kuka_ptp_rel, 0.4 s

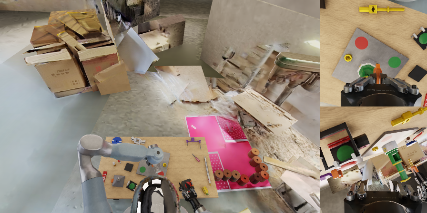R joints -113 43 20 117 -130 -27 6, 297 -189 491, 88 41 -21, -30 85 42, 49. L joints 138 69 -95 -108 8 16 69, 422 25 531, 24 7 -97, -28 96 0, 9. Camera -59 1 1676, 68 -3 -74, -1 -100 2

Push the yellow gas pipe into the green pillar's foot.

R: PTP_REL {A1 -0.87, A2 -0.44, A3 1.33, A4 5.79, A5 7.39, A6 9.98, A7 -5.32}
R: GRIP(47.1)
L: PTP_REL {A1 -2.41, A2 -2.15, A3 1.52, A4 -2.91, A5 -1.21, A6 0.10, A7 -1.01}
L: GRIP(0.0)
